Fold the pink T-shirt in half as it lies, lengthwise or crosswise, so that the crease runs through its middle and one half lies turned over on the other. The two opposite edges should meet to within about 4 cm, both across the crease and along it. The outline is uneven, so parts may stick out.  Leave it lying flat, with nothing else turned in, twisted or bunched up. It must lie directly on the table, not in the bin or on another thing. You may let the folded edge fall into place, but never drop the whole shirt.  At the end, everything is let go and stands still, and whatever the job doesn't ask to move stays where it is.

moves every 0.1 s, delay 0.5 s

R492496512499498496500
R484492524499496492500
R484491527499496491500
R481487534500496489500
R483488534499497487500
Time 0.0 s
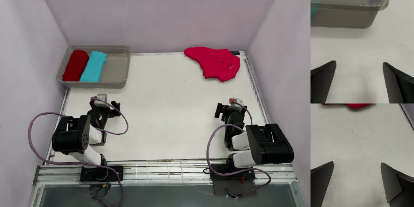C560 R588721374518523596598492483083 L430719382511518598599491491082

R479487539499497485500
R484489530499498488500
R485490530499498487500
R486491530498498486500
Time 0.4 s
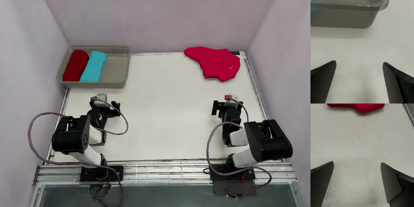C560 R582719382514523596598485489083 L430719382511518598599491491082

R480489539498496484500
R482489533499496486500
R482490533499496485500
R482492533498496484500
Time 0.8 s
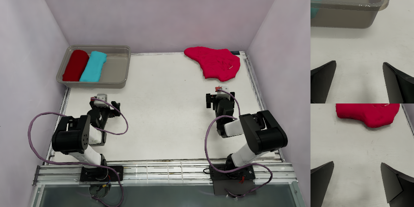C560 R577716390512522597597475493083 L430719382511518598599491491082

R478491540498495483500
R481491533498495486500
R481492533498495485500
R481494534498495483500
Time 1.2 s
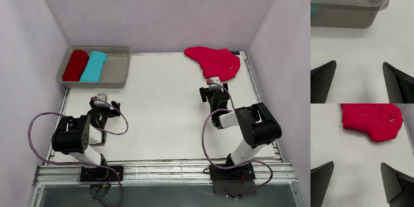C560 R571714402510522597593462499083 L430719382511518598599491491082

R477494541498493482500
R481495530498495485500
R482495530498494485500
R480495532498494484500
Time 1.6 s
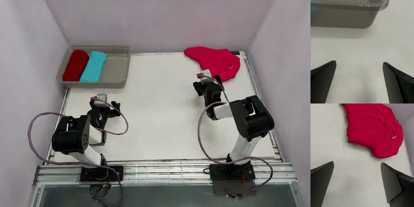C560 R565712412508523597587450505083 L430719382511518598599491491082

R476494540498492483500
R474497543497491481500
R475499540497491481500
R477499536497491482500
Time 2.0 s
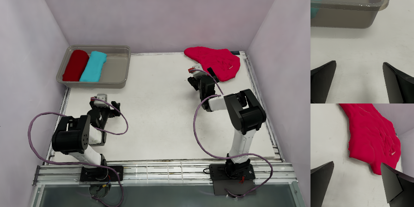C560 R561711422506524597578439510083 L430719382511518598599491491082

R481500526497492485500
R483500521497493487500
R484499519498494489500
R484498519499494491500
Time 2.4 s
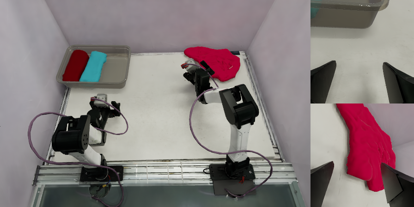C560 R555711435504524597567427516083 L430719382511518598599491491082

R485499517500495492500
R486499513500495493500
R486497512500496494500
R486496512500496495500
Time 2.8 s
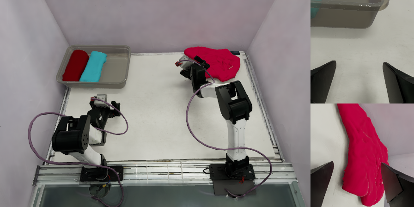C560 R553712441502527596558421521083 L430719382511518598599491491082

R486494512501496495500
R486495512501496496500
R487497508501496497500
R488497506500497498500
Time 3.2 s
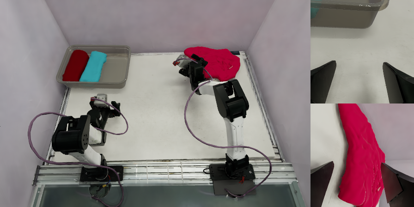C560 R552713445501528596551417524083 L430719382511518598599491491082

R489496504
R489495504
R489494504
R490494504
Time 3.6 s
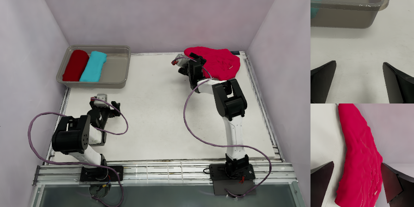C560 R550713448500529596547416525083 L430719382511518598599491491082

R491495503
R494497502
R498499501
hold
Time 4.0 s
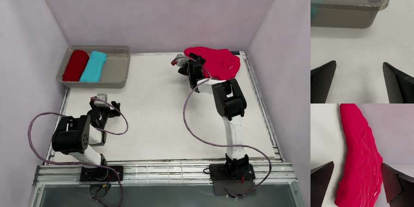C560 R550713448500529596546415526083 L430719382511518598599491491082

hold
hold
hold
R497512507499501495492
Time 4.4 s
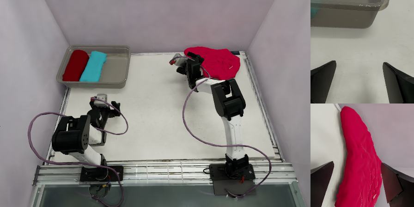C560 R547712449498528596546415526083 L430719382511518598599491491082

R493525514498502490492
R493525513497502490494
R494532514494504485490
R496531516493505481490
R500521527495506477493
R505521528493507473500
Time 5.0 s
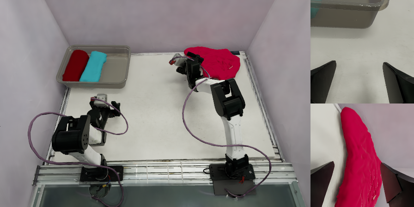C560 R546714452499528596543413526076 L430719382511518598599491491082

R512520525491507472500
R517516523490508473500
R520511520492506480500
R521507517493505486500
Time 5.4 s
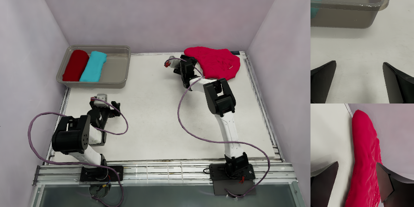C560 R542722458504531595532410528067 L430719382511518598599491491082

R521506511494504492500
R521505510495504495500
R522506509496504496500
R520506508497504497500
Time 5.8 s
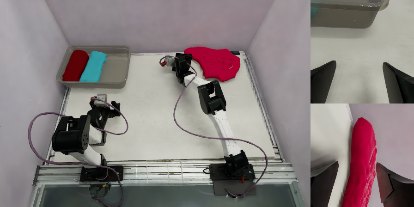C560 R542727468515533593513406531067 L430719382511518598599491491082

R517507506497503498500
R515507504497502498500
R512507503497502498477
R511508501498502499477
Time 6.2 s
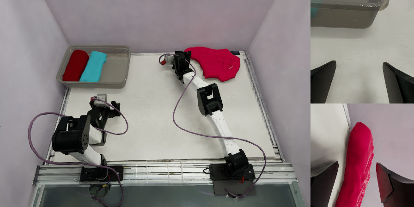C560 R544726472517534592508406533067 L430719382511518598599491491082

R510509501498502499461
R511510499498502499477
R510510500498502499461
R510510500499502499476
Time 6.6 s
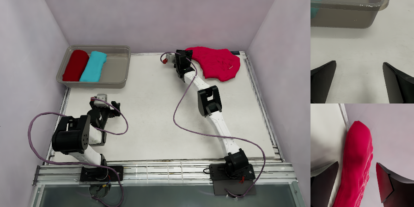C560 R546727474518535592507406534053 L430719382511518598599491491082

R510509500499502499485
R510509499498502499491
R510508500499502500491
R510508500499502500491
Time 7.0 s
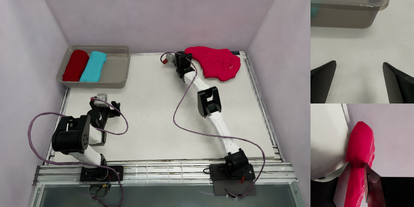C560 R546728474518535592507406535015 L430719382511518598599491491082

R510508500
R510508500
R510507499
R509507500
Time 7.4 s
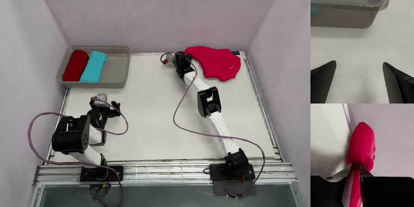C560 R546729475518535592506406535010 L430719382511518598599491491082

R508506499
R504504499
R501504498
R499504498
R499503498
R499503498
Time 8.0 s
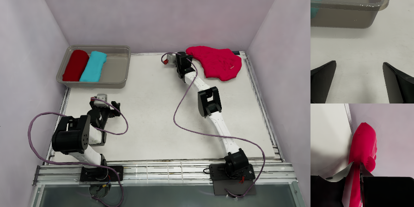C560 R548729475519535592507406535010 L430719382511518598599491491082

R499503498
R499503498
R499503498
R499503498
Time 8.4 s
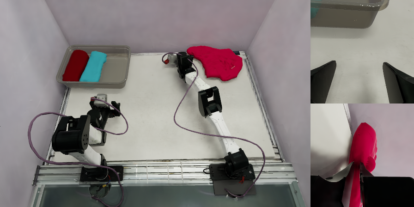C560 R549730475520535592507406534010 L430719382510518598599491491082

R499503498
R499503498
R500503498
R501502498
R501502498
R501502498
R500502499
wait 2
R500497500
R499497501
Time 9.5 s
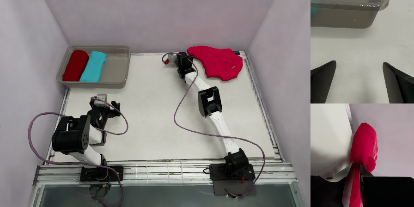C560 R549730475520535591507406534010 L430719382510518598599491491082

R499497501
R499488500502500507491
R499479500503500514491
R499468499505500522491
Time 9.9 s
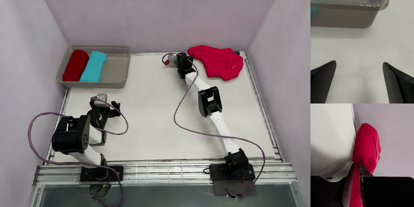C560 R549731474520536591507407536010 L430719382510518598599491491082

R498455501508499527491
R501444503511499531491
R503433505514500533491
R505422508517500534491
R502427511517500526491
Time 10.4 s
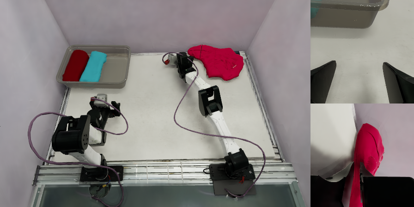C560 R549731473519540590513408538010 L430719382510518598599491491082

R502423511519499526491
R503422510519499527491
R508420507519499530491
R503421511520498524491
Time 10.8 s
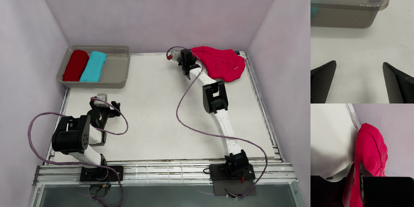C560 R552726470511546588537416539010 L430719382510518598599491491082

R501426514520498517491
R503424513521498518491
R507425511521498522491
R505428510521498519491
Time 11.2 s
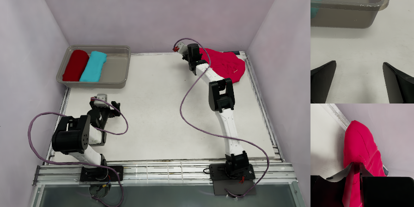C560 R555719469504546589557426536010 L430719382510518598599491491082

R502426513522498514491
R500428516522499508491
R503427513522498513491
R511422510523498519491
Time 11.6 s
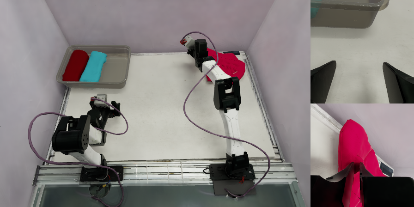C560 R559713468498545589571438533010 L430719382510518598599491491082

R510422510523498518491
R509421512523499513491
R503426515523499507491
R506427511523498512491
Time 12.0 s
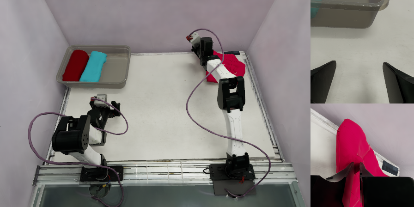C560 R562709468496542590578445529010 L430719382510518598599491491082

R512425508523498518491
R512426508523498516491
R510424510524498511491
R504428512523498506491
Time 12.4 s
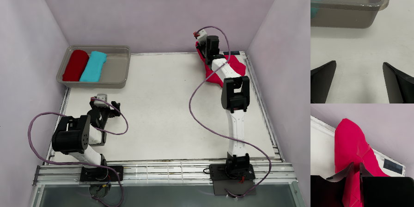C560 R568704467495539592585454524010 L430719382510518598599491491082

R508430509523498511491
R516429506524497517491
R515429506524497515491
R514428507523498510491
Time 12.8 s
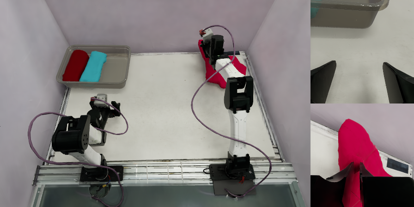C560 R572701467492536593592466521010 L430719382510518598599491491082

R519426506524499512491
R523429502525499517491
R530433498526498523491
R540434496527499525491
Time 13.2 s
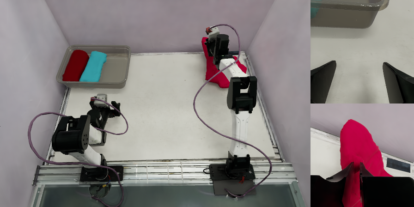C560 R576699466488532594596478519010 L430719382510518598599491491082

R546439495527500526491
R545445495526500526491
R537456494526499526491
R531465493525498526491
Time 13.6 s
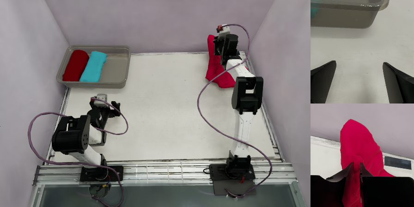C560 R581697465486527595598492517010 L430719382510518598599491491082

R527476493524498524491
R525486494523498522491
R516486498521498514491
R510493498519497511491
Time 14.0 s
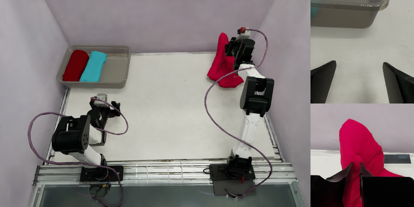C560 R598695462487514598597520510010 L430719382510518598599491491082

R506495497518497508491
R505498497517497507491
R504500497515498505491
R502502498513498503491
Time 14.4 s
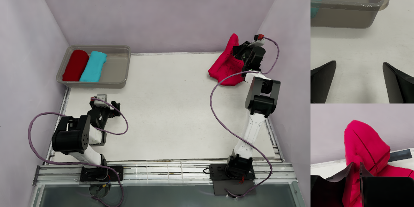C560 R609697459490501599588547508010 L430719382510518598599491491082

R501501498512498501491
R500496498512498499491
R500490498513498497491
R499488498513498497491
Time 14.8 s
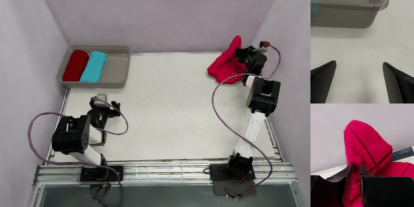C560 R611700458491494599582556511010 L430719382510518598599491491082

R498492499512498497491
R499494499512499497491
R498494499511499497491
R498492499510499496491
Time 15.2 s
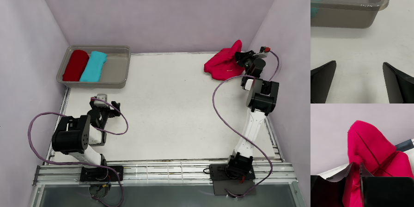C560 R612705458492493599578562511010 L430719382510518598599491491082

R498489499510499495491
R498488499510498494491
R498488499510499493491
R498488499510499493491
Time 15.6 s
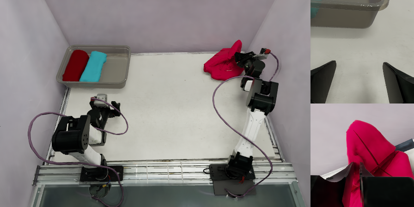C560 R613707458492490599575565512010 L430719382510518598599491491082

R498488499509499493491
R498487499508499494491
R499487499507499495491
R499488499506500496491
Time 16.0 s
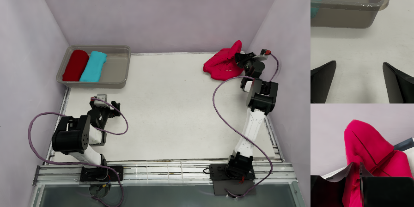C560 R613707458492489599575565513010 L430719382510518598599491491082

R500489500505500497491
R500491500503500498491
R501493500
R501494500
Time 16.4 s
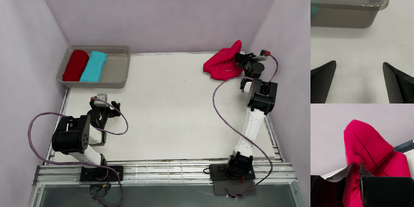C560 R612706458491486599577562516010 L430719382510518598599491491082

R501495500
R501495501
R501496501
R501496501
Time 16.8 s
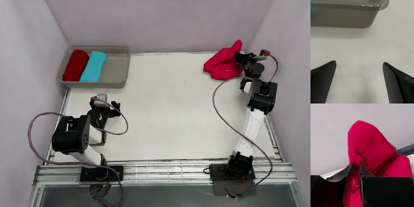C560 R612705457489483598578560518010 L430719382510518598599491491082

R501496501
R501496501
R500496501
R500496501
R500496501
R501496501
R501496500
R501496500
R505498496501506500491
R509500493501510500491
R512502490501514500491
R510501489500513500491
R508498490501512499491
R505495491501511498491
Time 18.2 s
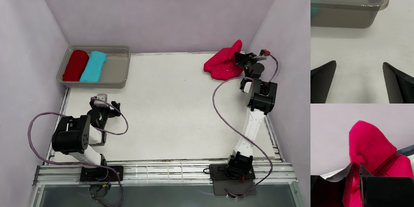C560 R613705457491483598578560518010 L430719382510518598599491491082

R503496491501511498491
R502497491501511498491
R502497491501511499491
R501497492501508499491
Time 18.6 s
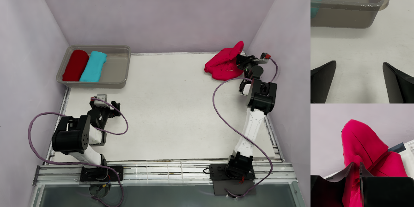C560 R617708455502484599579561508010 L430719382510518598599491491082

R500496493501505499491
R499495495501503499491
R497495495
R496495496
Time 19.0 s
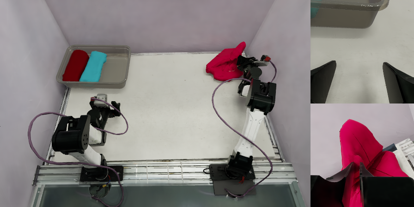C560 R618709454512484598580560500010 L430719382510518598599491491082

R496495496
R495494497
R495495498
R496496499
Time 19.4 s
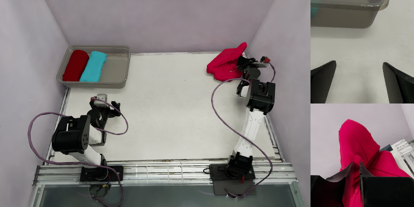C560 R619709453515483597580560498010 L430719382510518598599491491082

hold
hold
R501502500
R501502500
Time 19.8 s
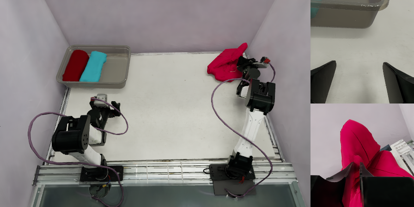C560 R618708452516483597580559497010 L430719382510518598599491491082

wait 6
R501501500500500500528
R501501500500500500528
R501501500500500500526
hold
hold
hold
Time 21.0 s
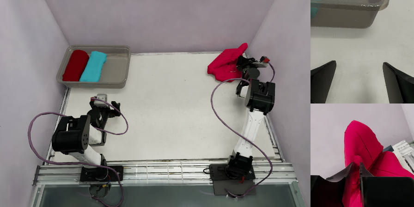C560 R618707452516482597581559498011 L430719382510518598599491491082

hold
R499502492
R498502485
R495501472499500499500
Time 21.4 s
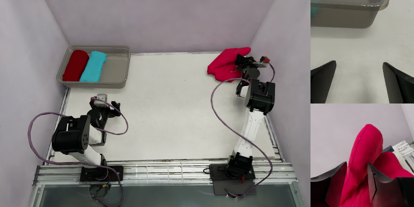C560 R618707452516482597581559498036 L430719382510518598599491491082

R493494465
R492481459499500494514
R492472458498500489514
R493473463498500487511
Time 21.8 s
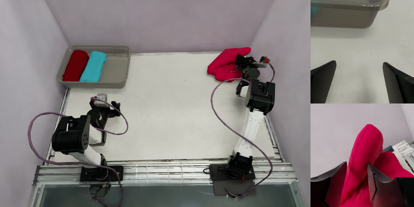C560 R618709451516483597580559497037 L430719382510518598599491491082

R490473465496500486518
R489479467494500486518
R488487467491500488513
R491493478492500491500
